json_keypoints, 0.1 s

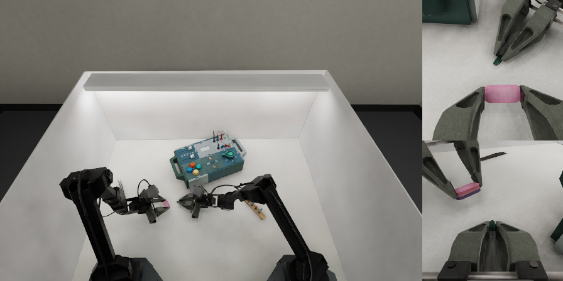R 343 147 12, 20 90 -39, 98 -22 0, 6. L 314 218 42, 35 -64 -68, -87 -49 0, 36. Camera -127 18 975, 67 -1 -74, -1 -100 1
{"right": {"points": [318.5, 39.1, 58.9, 330.1, 149.5, 11.5, 355.0, 143.9, 11.5]}, "left": {"points": [271.1, 295.2, 123.9, 289.3, 204.6, 42.4, 338.1, 231.7, 42.3]}}

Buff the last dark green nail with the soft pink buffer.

{"right": {"points": [317.0, 39.1, 55.1, 331.0, 148.9, 7.8, 350.5, 144.6, 7.8]}, "left": {"points": [271.0, 295.0, 123.9, 304.7, 213.0, 42.5, 322.4, 222.8, 42.4]}}
